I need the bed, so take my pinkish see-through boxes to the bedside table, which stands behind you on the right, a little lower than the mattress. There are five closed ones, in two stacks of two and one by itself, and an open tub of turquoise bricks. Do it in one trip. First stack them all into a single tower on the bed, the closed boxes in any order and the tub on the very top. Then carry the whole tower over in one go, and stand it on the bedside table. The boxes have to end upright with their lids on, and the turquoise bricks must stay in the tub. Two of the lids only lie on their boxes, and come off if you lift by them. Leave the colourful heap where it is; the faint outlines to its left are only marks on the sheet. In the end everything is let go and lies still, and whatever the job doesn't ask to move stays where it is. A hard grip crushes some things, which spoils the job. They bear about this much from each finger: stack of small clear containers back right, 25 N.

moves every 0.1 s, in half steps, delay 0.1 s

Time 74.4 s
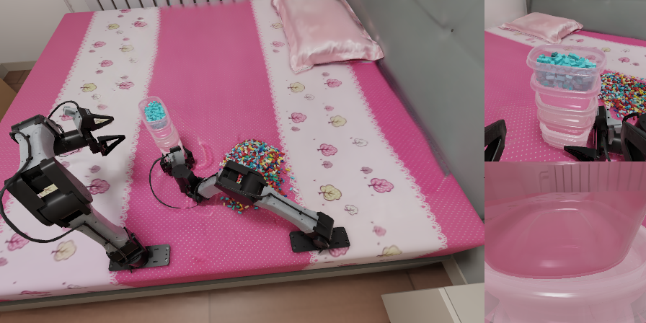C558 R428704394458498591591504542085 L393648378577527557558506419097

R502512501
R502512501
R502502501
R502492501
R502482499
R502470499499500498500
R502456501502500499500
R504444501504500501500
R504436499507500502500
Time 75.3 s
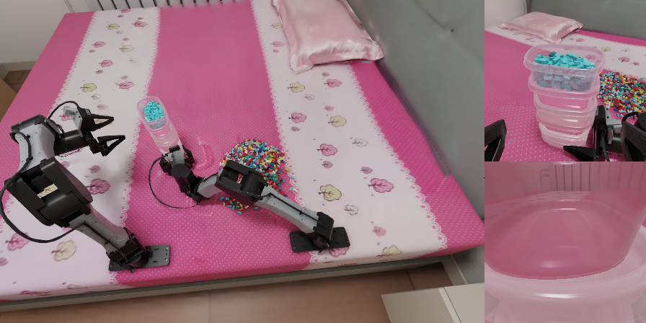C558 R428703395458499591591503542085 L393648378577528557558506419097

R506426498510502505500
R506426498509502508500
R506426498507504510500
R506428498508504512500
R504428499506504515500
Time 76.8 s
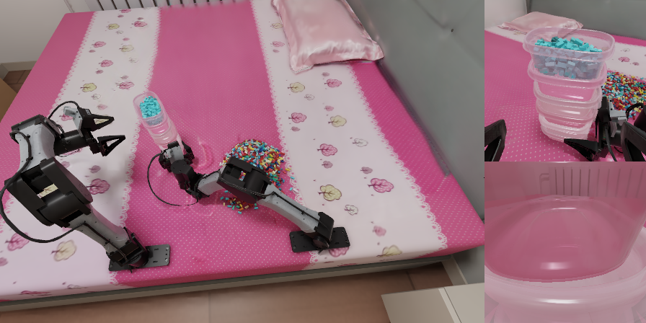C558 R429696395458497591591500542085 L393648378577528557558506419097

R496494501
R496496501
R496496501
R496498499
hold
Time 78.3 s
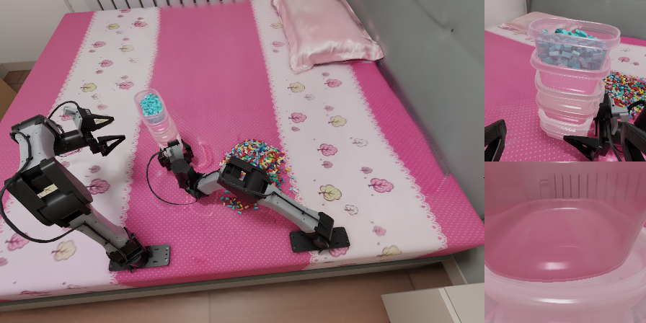C558 R430694395459495591591502541085 L393648378577528557558506419097

R569454536500504500500
R578452540502504501500
R566462533503504503500
R566470527
R567476522500502500500
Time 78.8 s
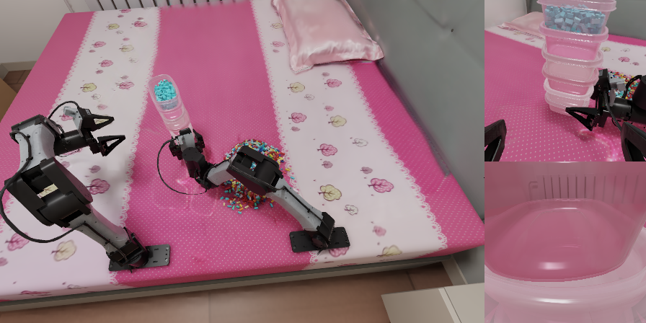C558 R443685403464495593593502536085 L393648378577528557558506419097

R575476522
R553476516502500499500
R559472518502502501500
R563474517
R577478515500502500500
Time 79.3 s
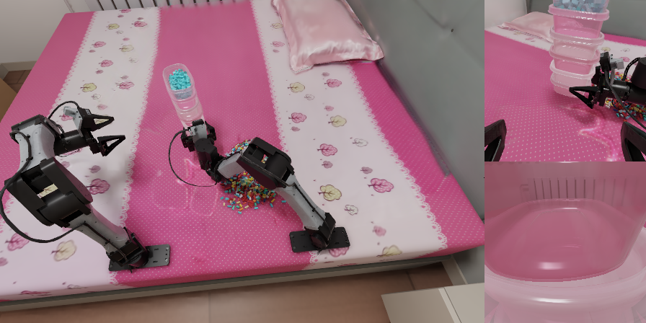C558 R455680408467495594594502533085 L393648378577528557558506419097

R562480513
R565476514502502501500
R568476511502502501500
R578480511502502499500
R563484509
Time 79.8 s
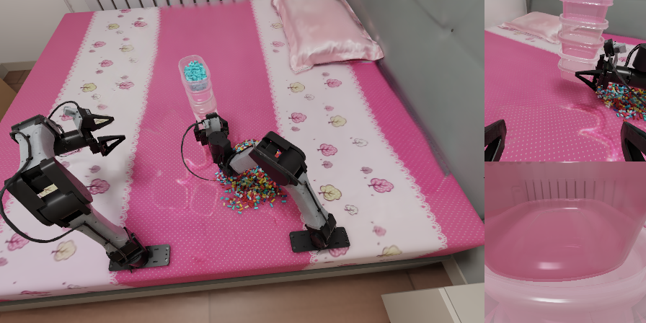C558 R469675411470495595595502530085 L393648378577528557558506419097

R565482510502502499500
R569482507500502500500
R579484506499502498500
R564488504
R568492503500502500500
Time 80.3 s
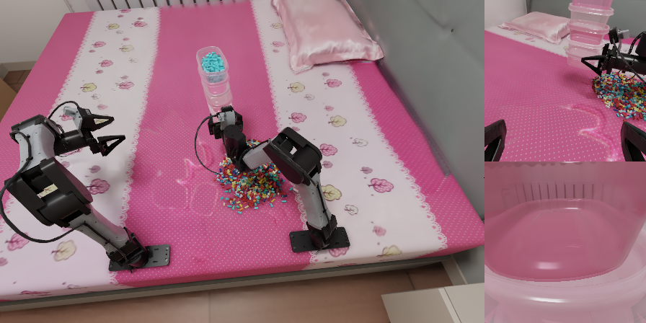C558 R484669415474494596597503526085 L393648378577528557558506419097

R569498501499502498500
R580502497497502497500
R564498498
R568496499499504498500
R570500496499504498500
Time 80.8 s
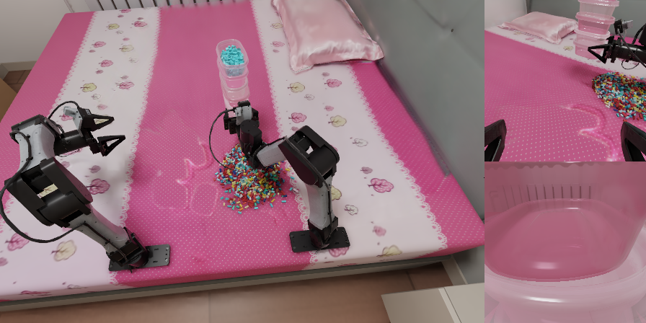C558 R499666416479494598598503521085 L393648378577528557558506419097

R579508494497504497500
R563508494
R567506493499504498500
R568508491499502498500
R582514487498504499500
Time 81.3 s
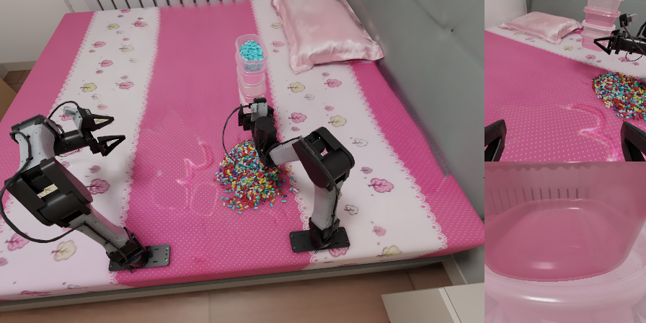C558 R513663416484493599599503516085 L393648378577528557558506419097

R566512489
R568510489500504500500
R566510485500504500500
R577516480499504498500
R562514484
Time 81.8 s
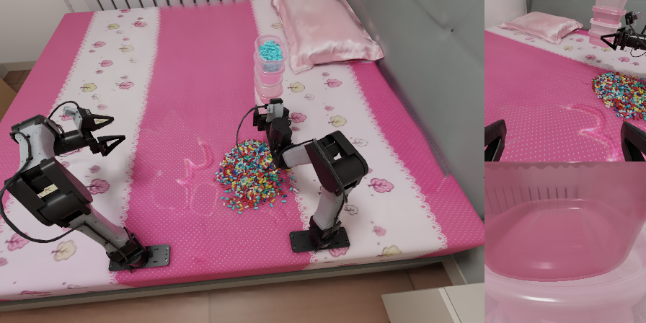C558 R528663415489494599599503511085 L393648378577528557558506419097

R564510483500506500500
R565510479500506500500
R576514474499506498500
R563514480
R565512479499506498500
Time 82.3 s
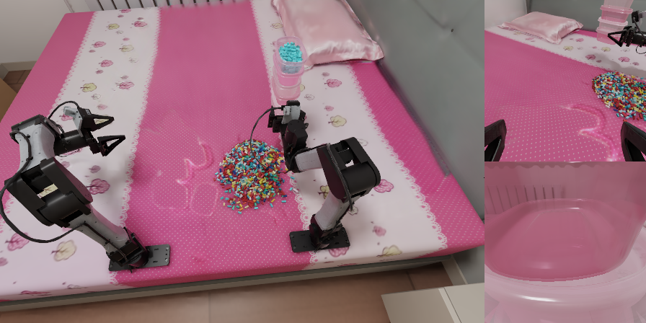C558 R544663412496494600600503504085 L393648378577528557558506419097

R564514475499506498500
R573516471499508498500
R558516477499506498500
R560514476499508498500
R561516472499506498500
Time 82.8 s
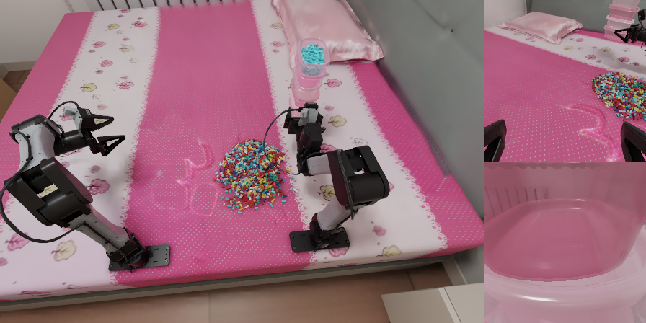C558 R559663408505494600600503495085 L393648378577528557558506419097

R573516466498508499500
R559516472498508501500
R557516473498508501500
R558522471496508499500
R569528465495510497500
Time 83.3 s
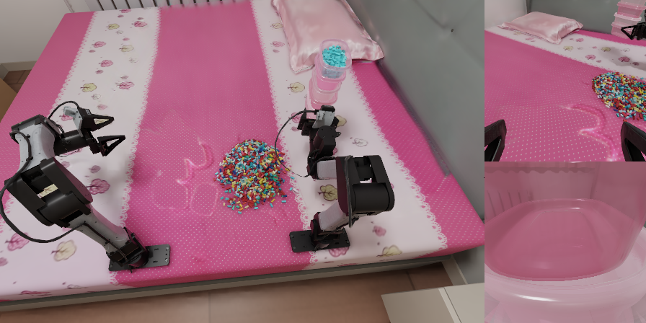C558 R572662403513492599599504487085 L393648378577528557558506419097

R558524471496510499500
R556524471496510499500
R556524469496510499500
R567524464494514500500
R556524469494512500500
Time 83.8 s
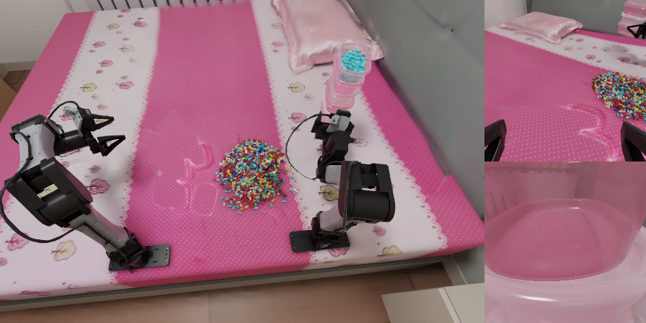C558 R586662398524492597597504477085 L393648378577528557558506419097

R556524469494512500500
R558532469492514500500
R568538463490516501500
R556536469490514503500
R553534468492514502500
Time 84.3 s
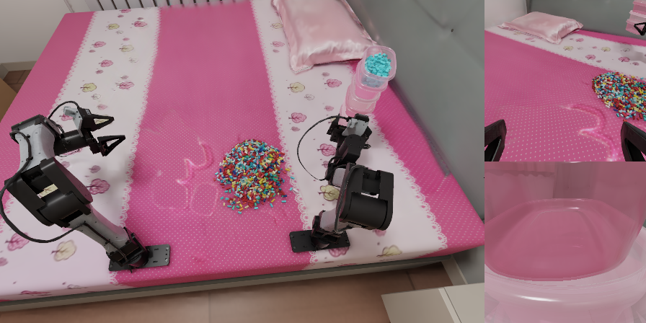C558 R601661391537490592593504463085 L393648378577528557558506419097

R555532467492516502500
R565534460490518503500
R555532467492516502500
R552532464492516502500
R553532460492518502500
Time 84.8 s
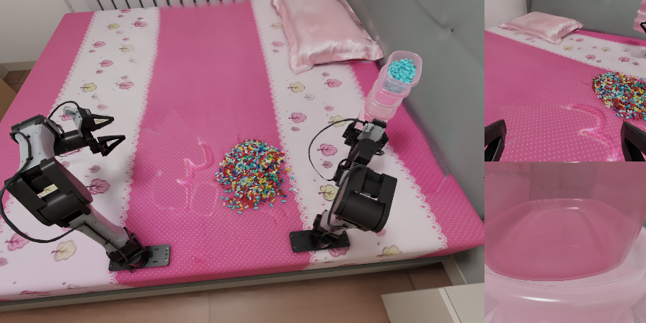C558 R614661384549490587587504451085 L393648378577528557558506419097

R563532452493522504500
R553532460493518504500
R550532456493518504500
R551532452493520504500
R560532443493524504500
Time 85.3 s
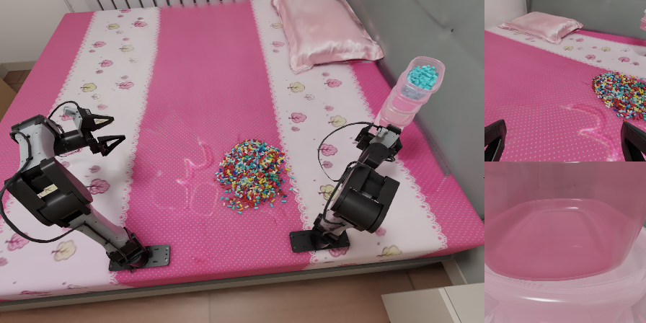C558 R625661376560491579580504440085 L393648378577528557558506419097

R549532452493520504500
R544532450493520504500
R546532445493520504500
R554532434493524506500
R543532446493520506500
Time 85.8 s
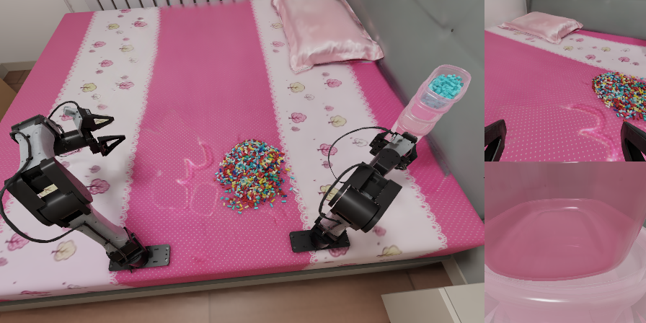C558 R636661365572491569570504428085 L393648378577528557558506419097

R537532448493518506500
R539532441493520506500
R546532428493524506500
R535532442493520506500
R529532442493520506500
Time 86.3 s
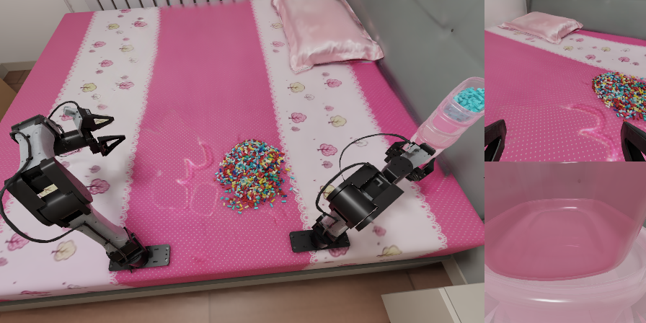C558 R645661352582491557557505418085 L393648378577528557558506419097

R532532437493520506500
R538532422493524506500
R529532435494520508500
R522532439496520507500
R521532436496520507500
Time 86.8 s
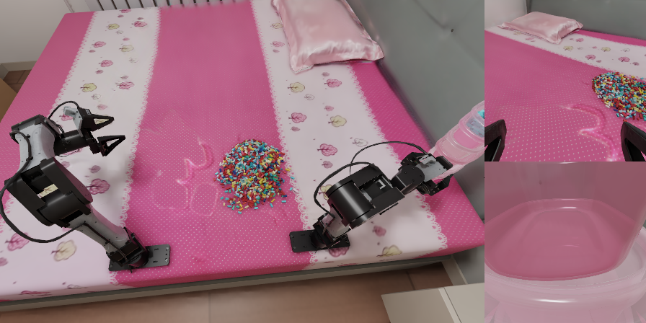C558 R652661339590490543544505410085 L393648378577528557558506419097

R527534421496524507500
R522534431496520507500
R516534435496520507500
R513532432496520507500
R516534418496524507500
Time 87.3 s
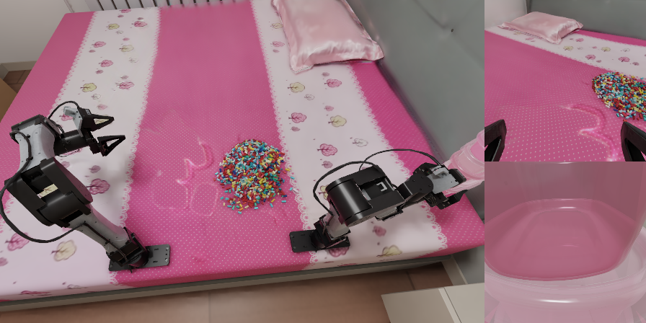C558 R656661326595490530531505405085 L393648378577528557558506419097

R511534432496520507500
R508534435496520509500
R507534429498520509500
R509534416498524509500
R507534429498520509500
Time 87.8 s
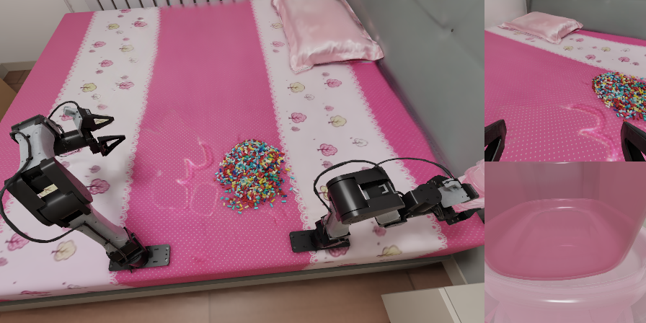C558 R659661311598490515515505401085 L393648378577528557558506419097

R511542436498518509500
R519548436498518509500
R526554424498522509500
R522546439498518509500
R529534444499516502500
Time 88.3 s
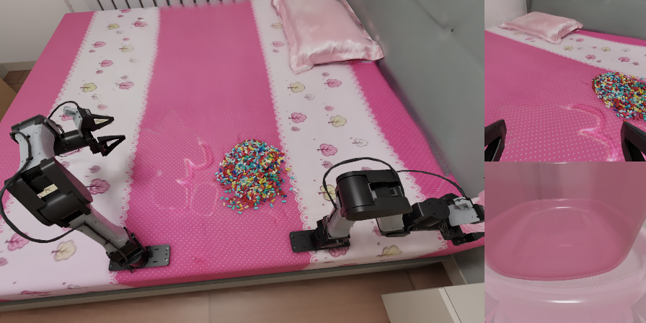C558 R661666296600495500500505400085 L393648378577528557558506419097

R537526441498516499500
R546532430498518499500
R533534442498514501500
R532534447498512499500
R536534446498512499500
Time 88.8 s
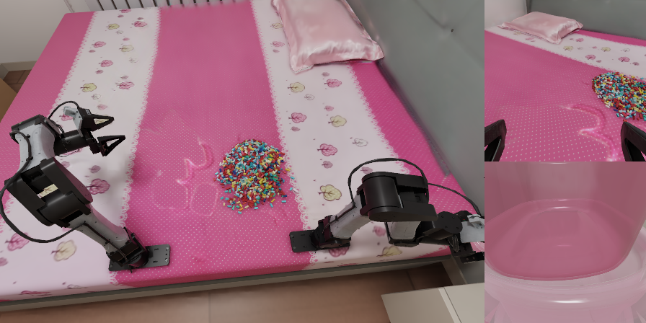C558 R667671284599497488489505401085 L393648378577528557558506419097

R546540435498514499500
R532538447498512501500
R531544449498510501500
R532546447498510501500
R541552434498514501500
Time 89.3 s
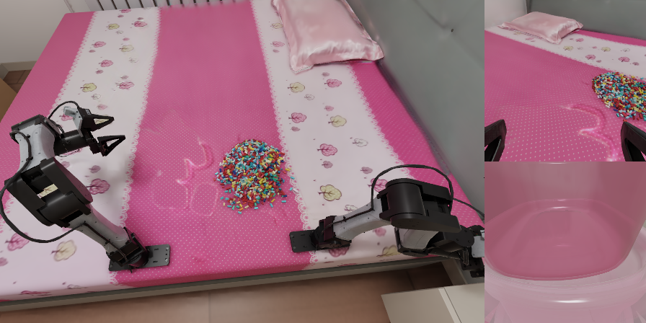C558 R675676274598496480480505402085 L393648378577528557558506419097

R530550445499510502500
R527552448499510502500
R527554444499510502500
R535558434499512502500
R526556447499510504500
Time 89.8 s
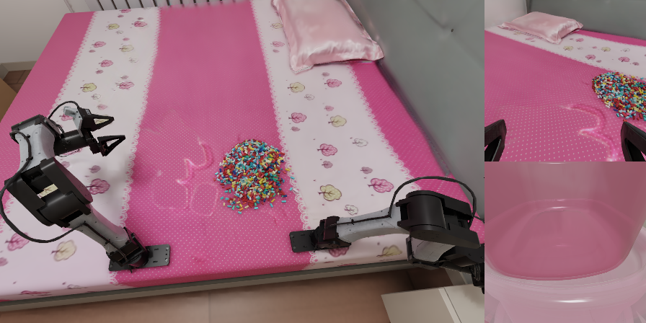C558 R682681262596495472473505404085 L393648378577528557558506419097

R522560448500510506500
R524564445502510506500
R530572433502512506500
R521572442502510508500
R516576441503510510500
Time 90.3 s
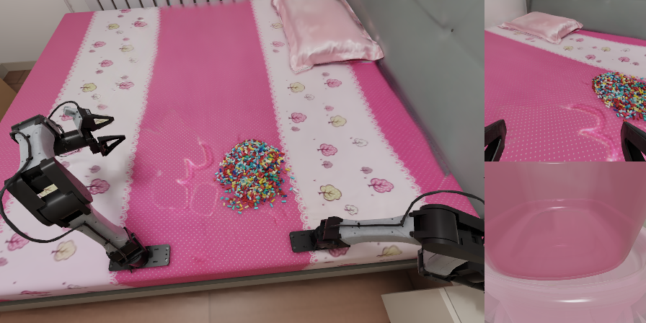C558 R689686250594494466466505406085 L393648378577528557558506419097

R518578441503510510500
R526584432503510510500
R517586445504508513500
R513594444504508515500
R514596442506508515500
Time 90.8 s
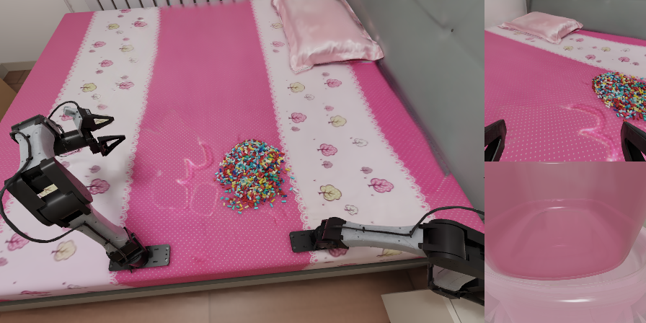C558 R694691238591492459460505409085 L393648378577528557558506419097

R520596434506510513500
R511590451506508515500
R505594459506506515500
R503596468506506515500
R505594467506504513500
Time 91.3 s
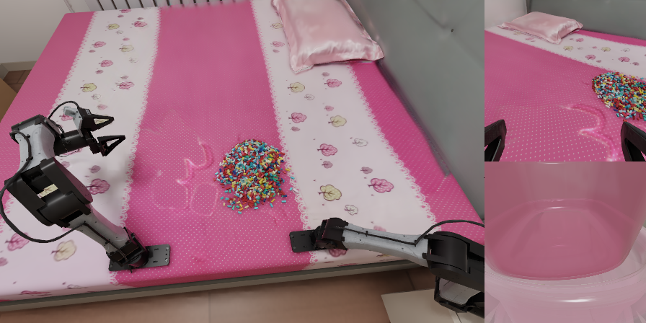C558 R698697227589493455455505411085 L393648378577528557558506419097

R499596469506504513500
R494584479506504513500
R492582488506502513500
R493578498505500511500
R494578500505500509500
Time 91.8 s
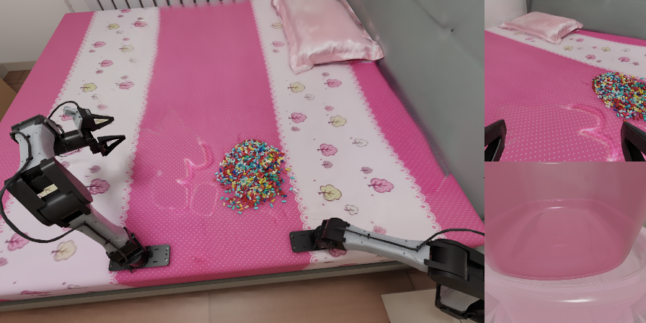C558 R699703222588494453453505412085 L393648378577528557558506419097

R494580500505500511500
R492578500505500509500
R492572500502500508500
R492568500502500508500
R490562501502500508500
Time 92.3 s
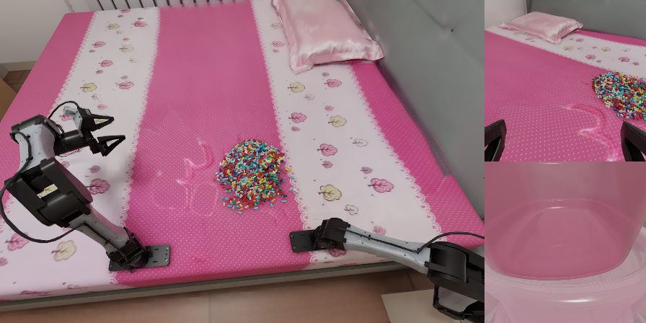C558 R700708222588496453453505412085 L393648378577528557558506419097

R490554501502500506500
R490548501
R490548501
R488550501502500506500
R488550501502500506500
